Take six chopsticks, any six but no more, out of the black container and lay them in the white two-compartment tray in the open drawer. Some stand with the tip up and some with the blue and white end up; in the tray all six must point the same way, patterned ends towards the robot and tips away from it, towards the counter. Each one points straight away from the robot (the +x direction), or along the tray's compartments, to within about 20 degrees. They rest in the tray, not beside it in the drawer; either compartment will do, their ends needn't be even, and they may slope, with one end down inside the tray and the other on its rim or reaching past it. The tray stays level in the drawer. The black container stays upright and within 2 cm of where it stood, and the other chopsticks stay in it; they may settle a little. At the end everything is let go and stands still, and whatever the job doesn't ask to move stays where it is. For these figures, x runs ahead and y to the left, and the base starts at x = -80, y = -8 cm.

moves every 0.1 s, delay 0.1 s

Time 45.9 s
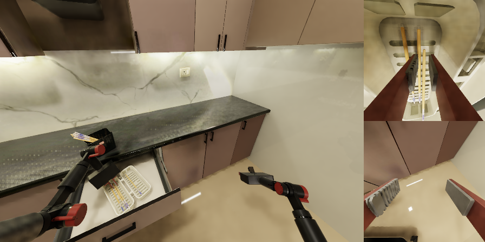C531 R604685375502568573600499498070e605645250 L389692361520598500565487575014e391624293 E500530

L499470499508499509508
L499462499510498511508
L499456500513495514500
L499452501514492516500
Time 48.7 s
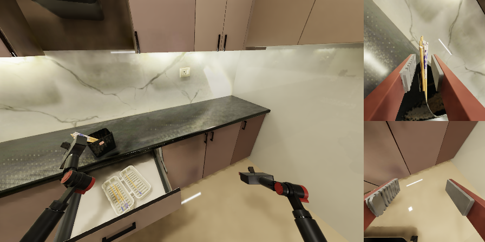C531 R604685375502568573600499498070e605645250 L349612381444506582554427542020e379640258 E500530

L493502510501501497495
L494500509
L497500505
hold
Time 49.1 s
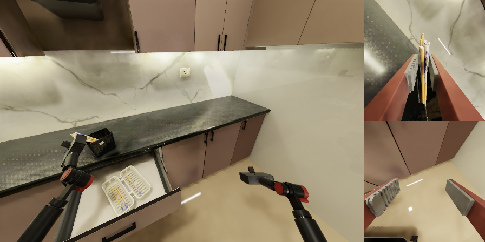C531 R604685375502568573600499498070e605645250 L347613385445507583552425541015e378639259 E500530

hold
hold
L500500500500500500490
L500499500500500500491
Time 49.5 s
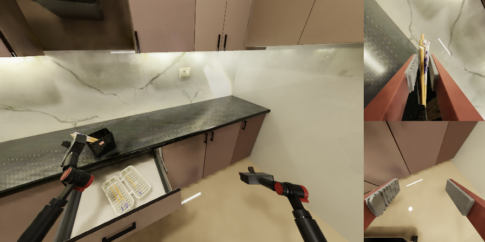C531 R604685375502568573600499498070e605645250 L347613385445507583552425541012e378639260 E500530

hold
hold
hold
hold
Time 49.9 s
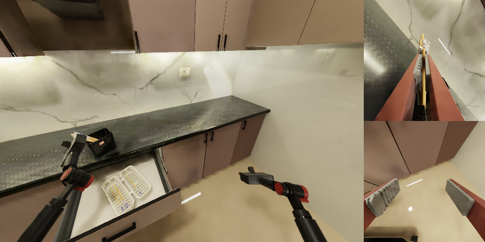C531 R604685375502568573600499498070e605645250 L347613385445507583552425541004e378639260 E500530

L497496499
L495493497
L492488495
L489485493
L488485492500500500496
